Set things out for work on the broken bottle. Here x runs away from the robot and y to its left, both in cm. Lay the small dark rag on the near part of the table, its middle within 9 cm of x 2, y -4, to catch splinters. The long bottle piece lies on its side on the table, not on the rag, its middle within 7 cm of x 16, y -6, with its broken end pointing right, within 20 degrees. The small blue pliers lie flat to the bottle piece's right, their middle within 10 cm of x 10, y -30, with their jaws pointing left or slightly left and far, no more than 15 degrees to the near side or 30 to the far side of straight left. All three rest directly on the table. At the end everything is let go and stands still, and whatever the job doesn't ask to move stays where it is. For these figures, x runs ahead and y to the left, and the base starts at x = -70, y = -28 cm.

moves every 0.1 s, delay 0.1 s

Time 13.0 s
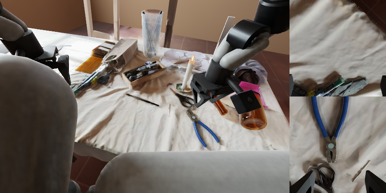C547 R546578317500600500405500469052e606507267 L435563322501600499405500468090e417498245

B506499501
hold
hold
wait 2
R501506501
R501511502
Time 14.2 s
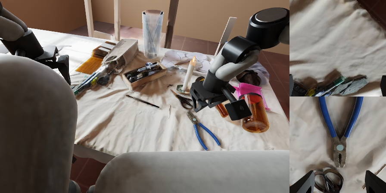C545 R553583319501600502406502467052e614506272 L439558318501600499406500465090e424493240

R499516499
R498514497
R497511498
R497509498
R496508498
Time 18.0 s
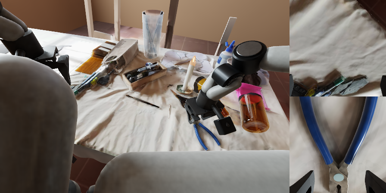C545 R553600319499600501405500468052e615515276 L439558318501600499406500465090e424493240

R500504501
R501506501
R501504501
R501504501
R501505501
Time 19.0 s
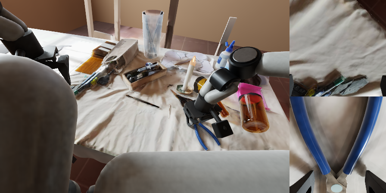C545 R552604319499600501405499467052e615517277 L439558318501600499406500465090e424493240

R500500500
hold
R500500500
hold
R501499501
R502498501
R502498501500500500460
R502499500500500500460
R501499500500500500469
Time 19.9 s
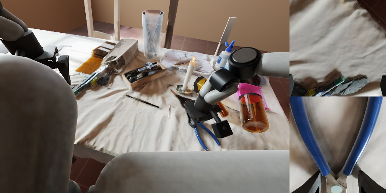C545 R552604319499600501405499468033e615517277 L439558318501600499406500465090e424493240

R500499500500500500480
R500499500500500500480
R500499500500500500480
R500496500
R500493500
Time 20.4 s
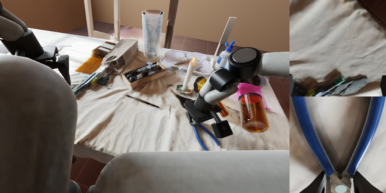C545 R552604318499600500405499468028e615516277 L439558318501600499406500465090e424493240

R500486500
R501480501
R503482502
R503486504
R502492503
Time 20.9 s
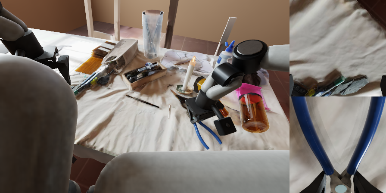C545 R551598317497600499405497468028e615514275 L439558318501600499406500465090e424493240

R502496503
R503498503
R503498503
R503498502
R502498502
R502498502
R500498502
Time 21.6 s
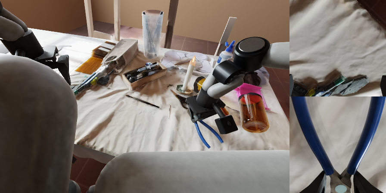C545 R552597318498600500405498468028e615513275 L439558318501600499406500465090e424493240

hold
hold
hold
R502500499500497500490
R503500498500495500490
R506501495500489500490
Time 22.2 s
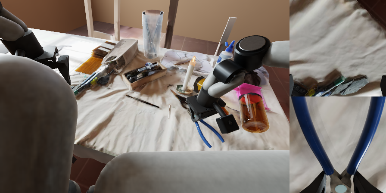C545 R552596318499600500406499465028e615513275 L439558318501600499406500465090e424493240

R507501492500485500490
R509501490500482500490
R509502488498481501490
R510502488498481501490
R509502488499481501490
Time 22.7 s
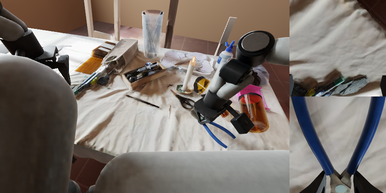C545 R558595315500600502423502436028e617515274 L439558318501600499406500465090e424493240

R507505488498481501490
R506508489498483500490
R503513491498489501490e503511500
R500513492497493501490e500505500
R500511495498496501490
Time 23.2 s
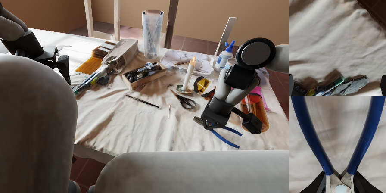C545 R561600312501600501441501419028e620520273 L439558318501600499406500465090e424493240

R497505498
R497505498
R497506497
R498507498e495492501
R498507498e494489501
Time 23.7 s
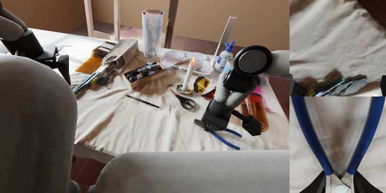C545 R561602311500600500443500418028e619521273 L439558318501600499406500465090e424493240

R499503501
R498501506
R498503500499500501518
R499503500499500501518e498497501
R499503499499500501516e498496501
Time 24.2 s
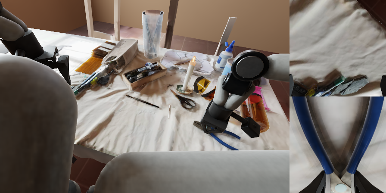C545 R561603311500600500443500418043e618519273 L439558318501600499406500465090e424493240

hold
R498502500
R499502499
hold
hold
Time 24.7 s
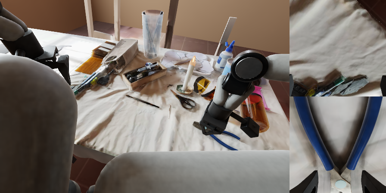C545 R561603311500600500443500418044e618518273 L439558318501600499406500465090e424493240

hold
hold
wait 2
R500495500
R499491500
R501482500500502499500
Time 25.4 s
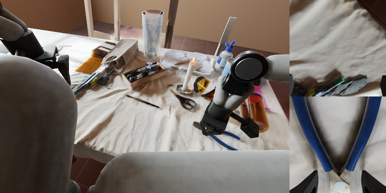C545 R561602312499600500443500418044e617516273 L439558318501600499406500465090e424493240

R503476500500504499500e495476490
R510472503501508498506e494470484
R512470504501512499506
R514472506502515500510
R520478505502519499508
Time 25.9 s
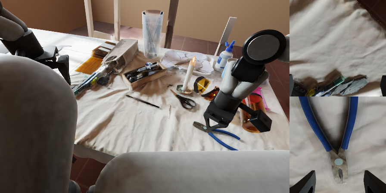C545 R563589311499600498431498427053e615506267 L439558318501600499406500465090e424493240

R521480505502520499511
R520480505502520498508
R521481505502521498511
R521481505501520499507
R523483506501520499509
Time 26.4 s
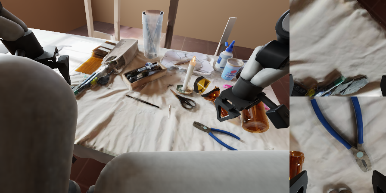C545 R571582312499600499412499453068e615500258 L439558318501600499406500465090e424493240

R523486506501520499506
R524490506501521499507
R526492507501521498500
R527495506501520498505
R527495506501520499500
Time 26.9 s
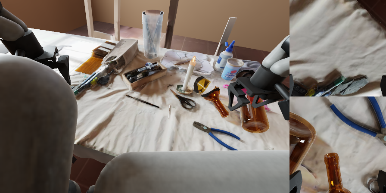C545 R582576316500600500401499487079e614497251 L439558318501600499406500465090e424493240

R527495506501521499505
R526496505500520499500
R516497502500512500500
R514498502500510499500
R514498502500511499500
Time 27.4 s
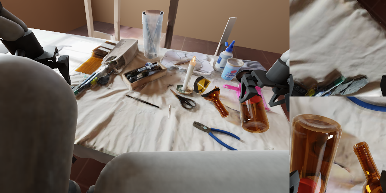C545 R593575319499600500402499518084e614497247 L439558318501600499406500465090e424493240

R517498502500512499500
R512498500500508500500
R509499500499506500505
R508499500499506499505
R509499500499506499500
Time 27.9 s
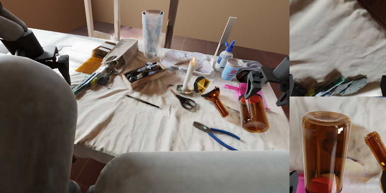C545 R598574320500600501405499531087e614497245 L439558318501600499406500465090e424493240

R507499499499505500500
R508499500500505499500
R505500499500503499500
R504500499499503500500
R505499499499504500500
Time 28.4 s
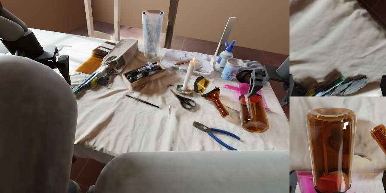C545 R600574321500600501407499538088e614497245 L439558318501600499406500465090e424493240

R506499499500503499500
R503500499
R501500498
hold
hold
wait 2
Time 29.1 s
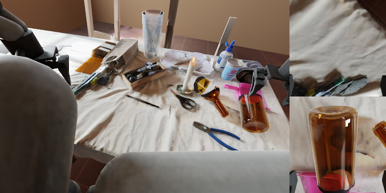C545 R602574321500600501409499541088e614497245 L439558318501600499406500465090e424493240

hold
hold
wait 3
R502504501
R503507502
R505514505499499501500
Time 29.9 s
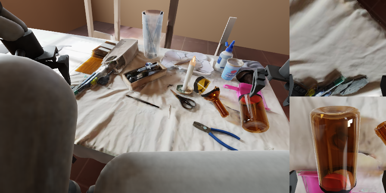C545 R603574321501600501409501541088e615497245 L439558318501600499406500465090e424493240

R507520506
R508525506
R504525506500499501500
R502524505
R501522503
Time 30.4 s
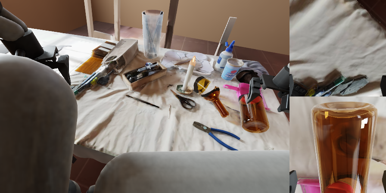C545 R606585323501600500408501540088e615499250 L439558318501600499406500465090e424493240

R499521502
R498523500
R497521500
R496519500
R496513500
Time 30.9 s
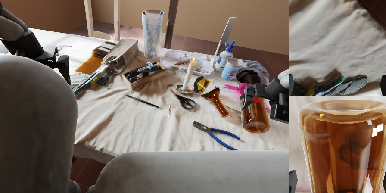C545 R607594324501600501409501541088e616501253 L439558318501600499406500465090e424493240

R497509500
R496505501500499502466
R497503501500499501466
R497501501500499501480
R498501501500499501481
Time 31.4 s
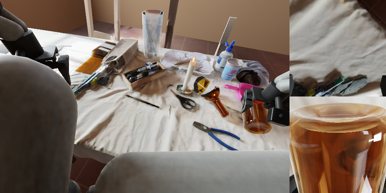C545 R607597323501600500409501540074e616502254 L439558318501600499406500465090e424493240

R498501501500499501481
R498501501500499501481
R498496501
R498492501
R499482500
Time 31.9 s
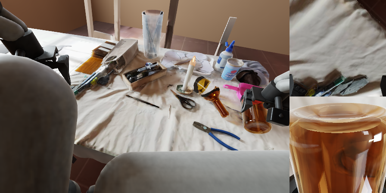C545 R606597323501600500408500540074e616502254 L439558318501600499406500465090e424493240

R500474500
R501473504
R503478505
R504488502
R503493502
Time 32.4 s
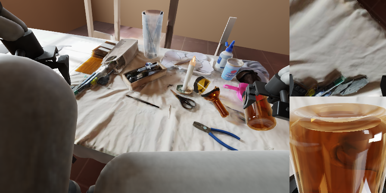C545 R605590323500600498408500538074e616500252 L439558318501600499406500465090e424493240

R503494503
R502494503
R503494503
R503494503
R502496502
R501498500
